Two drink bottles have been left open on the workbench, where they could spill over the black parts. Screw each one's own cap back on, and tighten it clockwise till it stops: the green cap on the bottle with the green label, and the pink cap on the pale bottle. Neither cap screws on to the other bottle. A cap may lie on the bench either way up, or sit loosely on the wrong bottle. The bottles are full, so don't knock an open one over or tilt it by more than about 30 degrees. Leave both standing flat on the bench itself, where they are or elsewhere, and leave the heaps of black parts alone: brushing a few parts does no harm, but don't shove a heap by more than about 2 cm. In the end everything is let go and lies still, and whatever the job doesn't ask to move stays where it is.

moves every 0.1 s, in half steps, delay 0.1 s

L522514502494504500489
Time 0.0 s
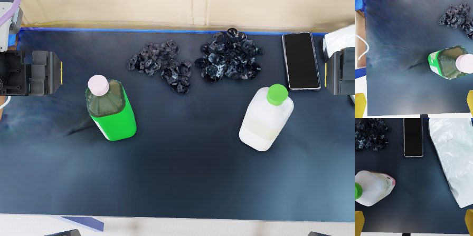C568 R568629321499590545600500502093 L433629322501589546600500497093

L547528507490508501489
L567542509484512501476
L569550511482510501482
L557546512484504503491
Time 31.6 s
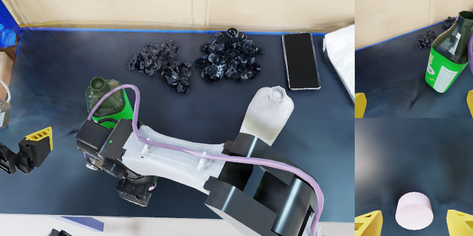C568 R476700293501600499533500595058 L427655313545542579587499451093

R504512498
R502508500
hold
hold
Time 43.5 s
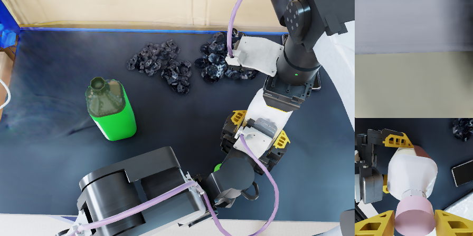C568 R539648322499600506536495593034 L539684322552516584585501447076

R500528504488456495490
R500536506486450495490
R502530504488460495490
R502524504490464497490
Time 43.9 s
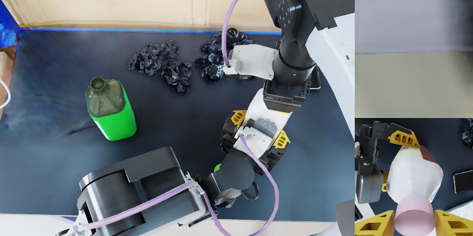C568 R539651322500600501520499598034 L539684322552516584585501447076

R502526506490464497490
R500534506488462497490
R500538506486466497490
R501544508484464495490
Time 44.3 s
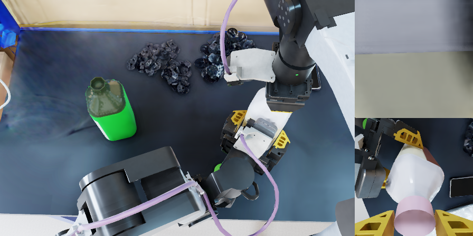C568 R539651322500600501507499600034 L539684322552516584585501447076

R503550508482460495490
R503556508480456495490
R501556508479492493490
R501556508479530493490
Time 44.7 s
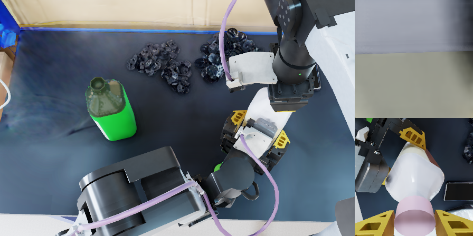C568 R539651322500600501495499600034 L539684322552516584585501447076

R502554506481562491490
R502552506483582491490
R500552506483592491490
R501552508485596491490
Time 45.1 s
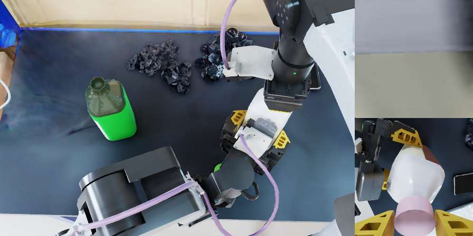C568 R539652322501600499527501596034 L539684322552516584585501447076

R500550506485600491490
R502548506485602491490
R500548506485604491490
R500548506485606491490
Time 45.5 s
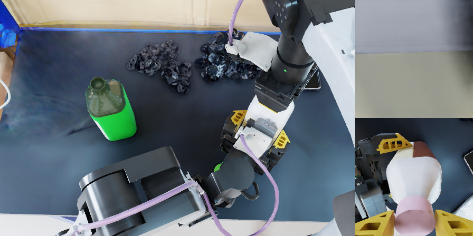C568 R539652322501600498563501578034 L539684322552516584585501447076

R502548506487608491490
R500548506487608491490
R500548506487608491490
R500548506485608491490
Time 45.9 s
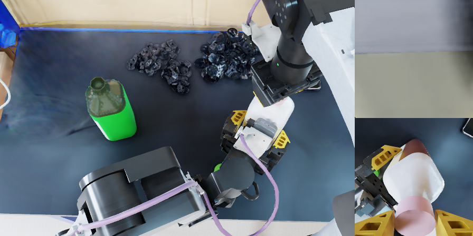C568 R539652322501600498594499533034 L539684322552516584585501447076

R500548506485608491490
R500548506485610491490
R500548506485612491490
R502548506485616491490
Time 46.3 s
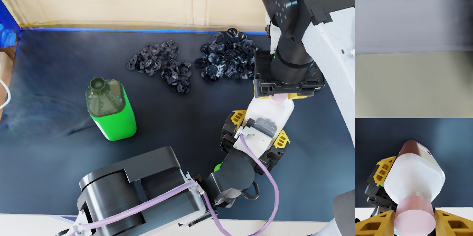C568 R539652322501600498600499496034 L539684322552516584585501447076

R500548506487626491490
R500500500500500500490 L500500500
R500500500500500500490 L500500500500500500500
R500500500500490500490
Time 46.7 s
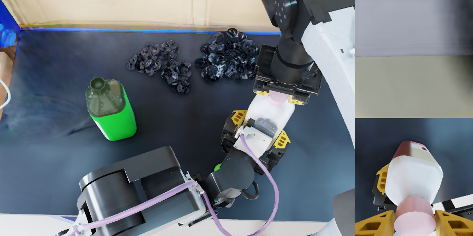C568 R539652322502600498596498472034 L539684322553516584585501447076

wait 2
R500500500500512500490
R500500500500528500490
R500500500500542500490
R500500500500556500490
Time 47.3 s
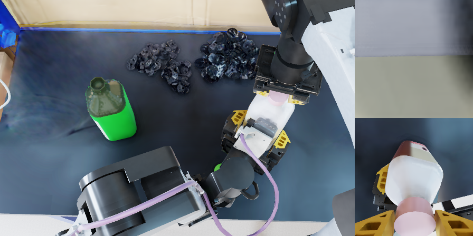C568 R539652322502600498595498470034 L539684322553516584585501447076

R500500500500568500490
R500500500500500500490
R500500500500500500490
hold
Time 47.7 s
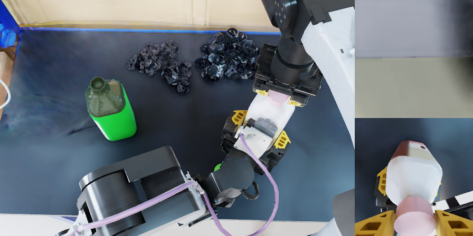C568 R539652322502600497593497463034 L539684322553516583584501446076

hold
R500500500500498500525 L500500500500500500518
R500500500500498500525 L500500500500500500518
R500500500500498500517 L498500500500500500511
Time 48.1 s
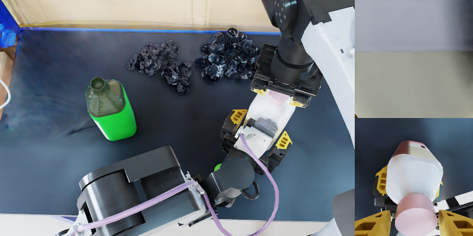C568 R539652322502600497593497463049 L540683322553516583584500446087

L496504500
L498502500
L498502498
R500488500508500503500 L487500479
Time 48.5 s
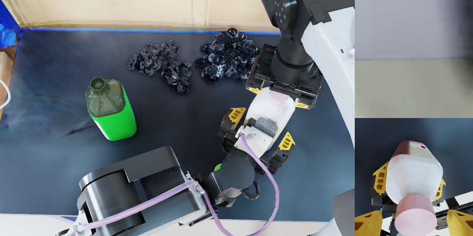C568 R539652322502600497593497464058 L540683322553515583584500446092

R500478500516500505500 L473496460
R502468500523498506500 L456492437498498502500
R502458502529498510500 L449474425498496496500
R502456504529498510500 L451450435499494488500
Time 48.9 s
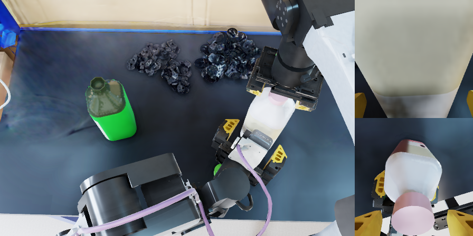C568 R539651321501600499593498464058 L536688315553521582583505445092

R506458500531494510500 L455460461485486489495
R512460497533492510500 L457486481470480494495
R517464491537488507507 L458510495458476501493
R521464489539486507507 L460526499452476507495
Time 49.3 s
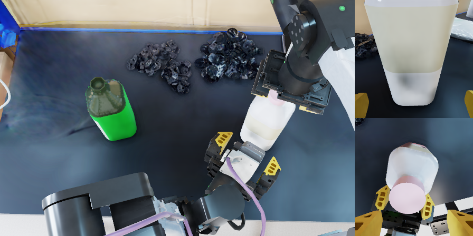C568 R540647318499600509595504469060 L531683308552525582585499447087

R525470490541486507508 L464534500449476510493
R530474492540484505505 L466530500447476510495
R530484494540482503507 L462528497444476508494
R530486498540480503505 L459524493444476508500
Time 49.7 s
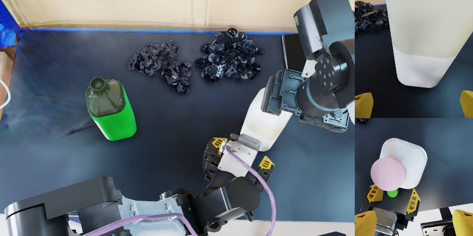C568 R545646312496598522597509477070 L528688308542546578589492456079

R528490500540480503507 L457522487445476510494
R528492504542480503505 L457518483445476510495
R524494504542478501507 L456512479445474510493
R523492506544478501505 L454508477447474510500
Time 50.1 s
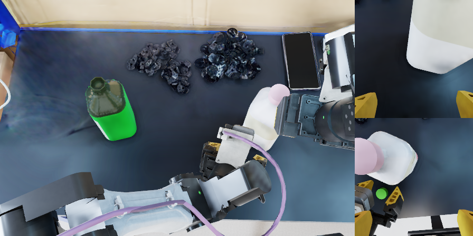C568 R551648306495594533599510486079 L525692308532567567594487468071

R519490511546478501507 L454504475447472510494
R519488513546478501500 L454502475447472512500
R515488515548478499506 L456502473447472512494
R513486517548476497500 L458506471445474514500
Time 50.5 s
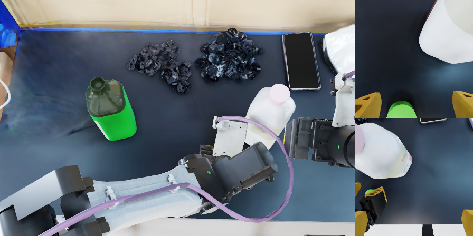C568 R556652302493589544599510495088 L522692306522583552597485482063

R509486517548476497500 L455516465443474518500
R509484517550476495500 L457522463441476522500
R505482520548478495500 L459520463443476522500
R503478520546478495500 L463514462449478522500
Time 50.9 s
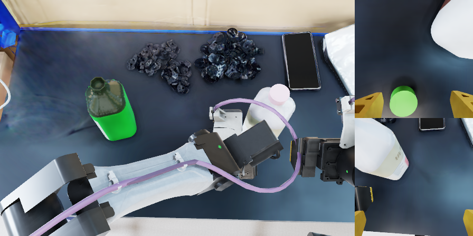C568 R559656299491583555600508504090 L520692305514594532599486496060

R502474522544480495500 L463508464455480519500
R502474524540482493500 L465506464459482519500
R500476522540482493500 L468504468463484517500
R499474520540484493500 L470504470463484517500
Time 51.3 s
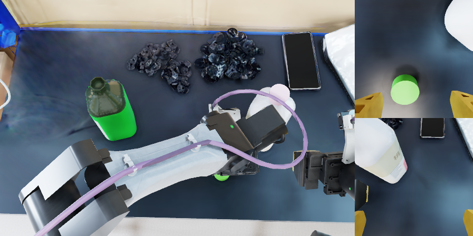C568 R560659298489576564599505512090 L520693302507599514600492506060

R501472520538486493500 L470502472467484516500
R498466522534488494500 L470502476475488514500
R498462524528490496500 L470500478481490513500
R498462524526492496500 L473500480487492511500
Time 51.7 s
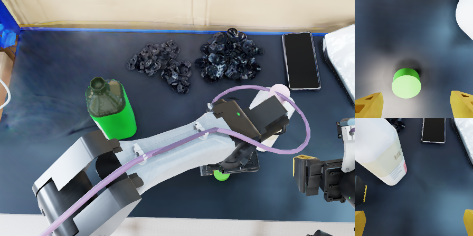C568 R561660298488572568599503515090 L519694301505600505599495510060

R500464524524494496500 L475498484489492511500
R502464522522496496500 L477500488491492511500
R503468520520498497500 L477498488491492511500
R503476514514498497500 L479500489493494509500
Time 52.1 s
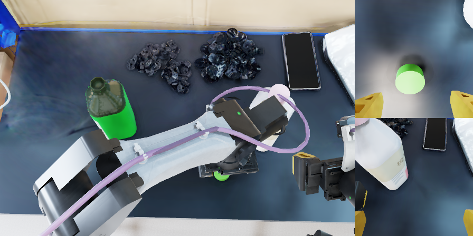C568 R560658299486568572598501517090 L518693300503600502599497511060

R503484510510498497500 L483500493494496506500
R500490506 L490500495
R500494502 L496500496
hold
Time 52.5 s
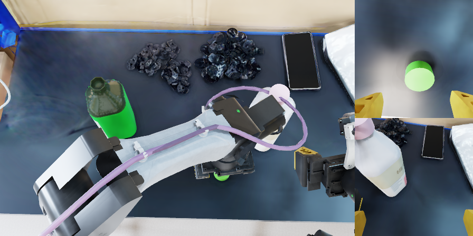C568 R560656301486565575598499518090 L516693299499600499599501513060

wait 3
L506514502
L508526501
L510526501
L512528501
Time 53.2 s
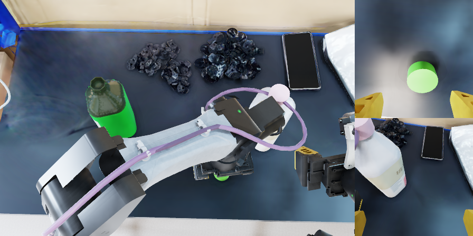C568 R560655301487564575598499518090 L515696299497600498599503514060

L512526503504502494500
L512528503504500494500
L508530499
L506532498
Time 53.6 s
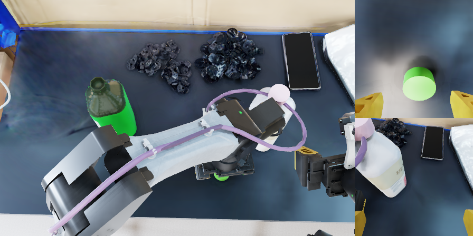C568 R560655301487564575598499518090 L517698299499600498599502514060

L504532498
L504532498
L502530496
L498528494
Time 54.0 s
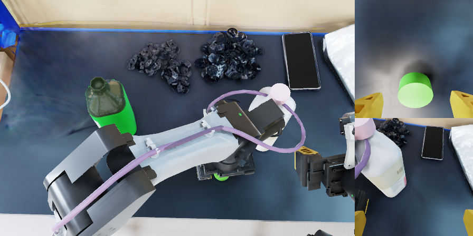C568 R560655301487564575598499518090 L518699300500600500599500514060

L495528492
L495526492
L495526490
L493526490
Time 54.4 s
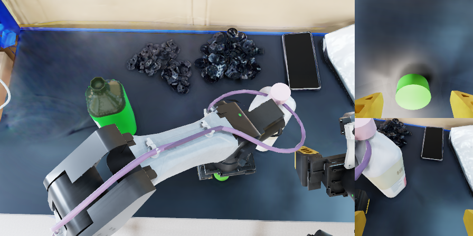C568 R561655301487564575598499518090 L518699300501600500599499514060

L491524493
L491518493
L498508498
L506494504
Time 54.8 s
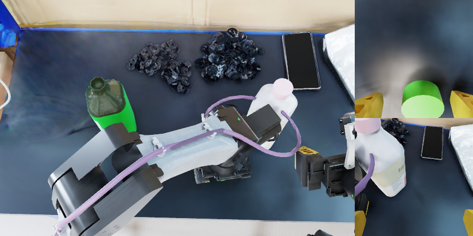C568 R561655301487565575598499518090 L516703299499600498599502514060

L506494506
L506494506
L506494506504502498462
L508494503504502498462
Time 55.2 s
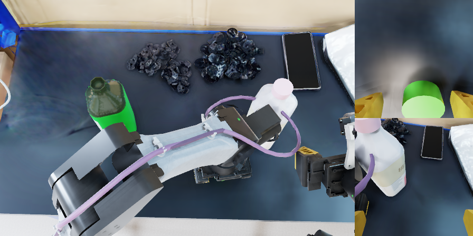C568 R561655301487565575598499518090 L516703299499600498599502514050

L506494506504502498482
L504494504504502498490
L504494504504502498490
L504494504504502498490
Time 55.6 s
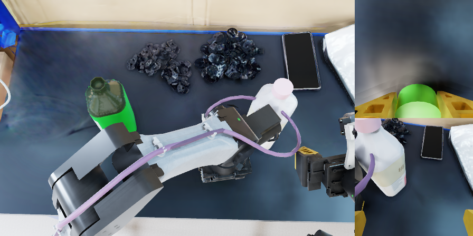C568 R561655301487565575598499518090 L516703299499600498599501514033

L497474508504498498490
L487454513504494496490
R478506500500498502500 L470434524504486494490
R456512497502494504500 L452414531505480490490
R448516498502494506500 L444412534505478490490
R446528500501498510500 L436418533503476492490
R444540504499504510500 L432428525498476494490
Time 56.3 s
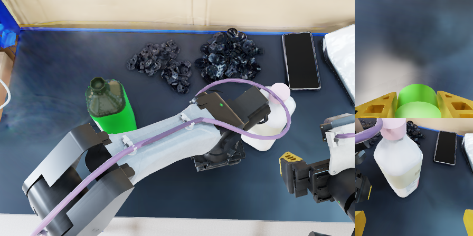C568 R552655299479563575596499527090 L513694305506600503597494522033

R434540507501504510500 L425432523496474496490
R465528514503514508500 L441446512496480496490
R471522522509522509500 L449438512498480494490
R466520526513524511500 L453430515498478494490
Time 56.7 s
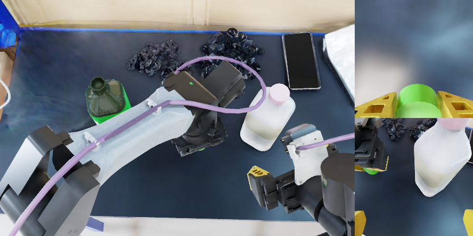C568 R540659296469564571593502538090 L504687312507600505594492534033

R433526519515512511500 L448418524497474492490
R455518523513516511500 L457424523499478492490
R458518531513522509500 L463416521501476492490
R450520536515522511500 L465412514501474492490
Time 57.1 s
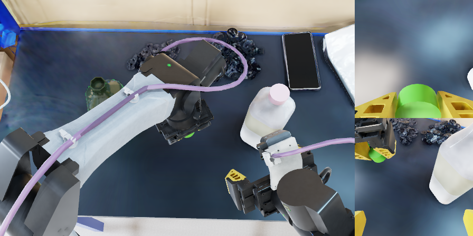C568 R530662296465560572591504541090 L497681317508600506589490544033

R426526527517512509500 L459402519503470492490
R444520524515512509500 L463414513503474492490
R444512530519516513500 L460414503504474494490
R436508533523516514500 L460414495502472496490
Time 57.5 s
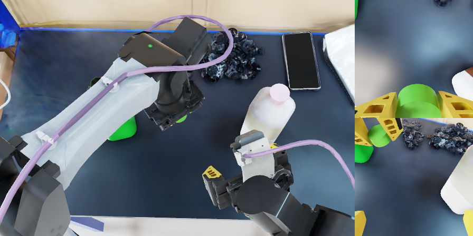C568 R519665298466556576592503539090 L493672322509599510583487555033

R420518530523510512500 L454406497504466496490
R442516524519510511500 L460418495504472496490
R442508528521512515500 L453420489506470498490
R436502529523512516500 L447422486506470500490
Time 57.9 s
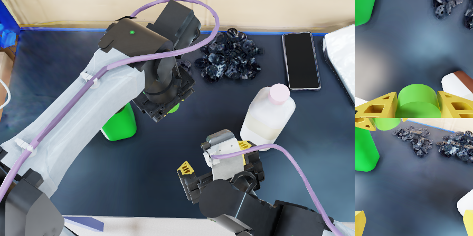C568 R508669301467551580592500539090 L489663323510599512575485565033

R422510529525510514500 L441414486506464500490
R442510524519508511500 L449424488508470499490
R440498524521508515500 L445428488506470500490
R430484527525508520500 L439432486506470500490
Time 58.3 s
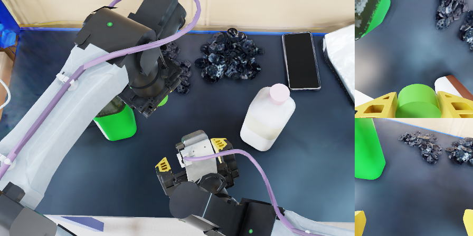C568 R498674304468547583593497537090 L485656324509598515566483573033

R414496526527508514500 L431426489506464500490
R433492521525506512500 L443434486508472499490
R433484521527506516500 L443436488508472499490
R429486521527508516500 L437440490506470498490
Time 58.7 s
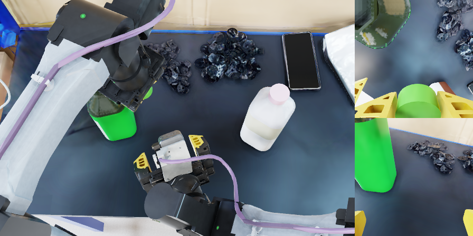C568 R487677307468539586593497536090 L478651325507598518556481581033

R421498518527506514500 L432440497506466498490
R439498512523506510500 L441446494506472498490
R453494509523506510500 L449452491504476498490
R461492509521506511500 L453456491504480498490
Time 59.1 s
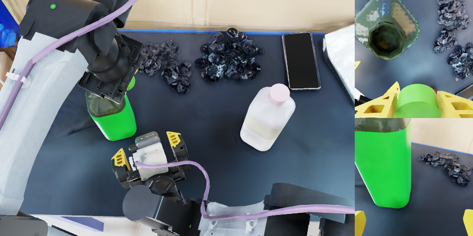C568 R476679310467529590594498535090 L471646327506598520544480588033

R462500505519506509500 L456458495504480498490
R472506502514504505500 L461462493504482498490
R478504500512504503500 L467468492502486498490
R484504499510504503500 L471472490500488498490
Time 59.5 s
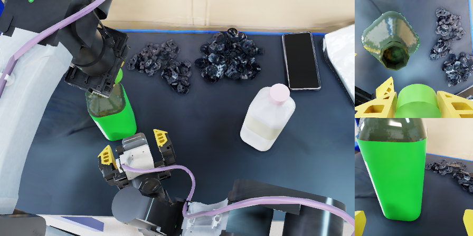C568 R469679311467521592594499534090 L465643329505597522536478591033

R484508499510504501500 L473474492500488498490
R486512497510504499500 L477476492500488498490
R488514497508504499500 L479478491500488498490
R490514497508502499500 L479480491498490498490
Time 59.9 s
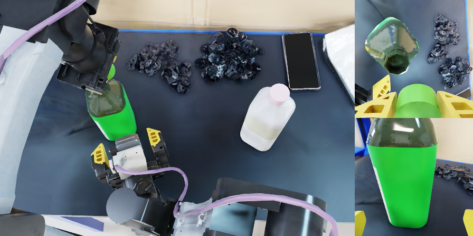C568 R465679312467517593594500534090 L463641329504597523532477592033

R496512496506502500500 L483482491498492498490
R500512496 L487486491498494498490
R504512496 L491490489
R504512496 L491490489
